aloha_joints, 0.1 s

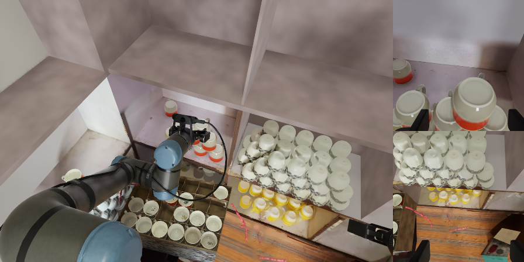R joints -72 -53 -112 -78 84 16, 368 -357 410, 48 2 -88, 1 -100 -2, 88. L joints -90 -105 -119 9 90 -4, 672 175 230, 83 -1 -55, 3 -100 6, 87. Camera 80 -20 1002, 59 19 -78, 30 -95 0
[-1.565, -1.836, -2.072, 0.157, 1.567, -0.065, 0.99, -1.260, -0.930, -1.958, -1.365, 1.466, 0.282, 1.00]

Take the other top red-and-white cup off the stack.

[-1.591, -1.863, -2.049, 0.150, 1.607, -0.066, 1.00, -1.260, -0.930, -1.958, -1.365, 1.466, 0.282, 1.00]
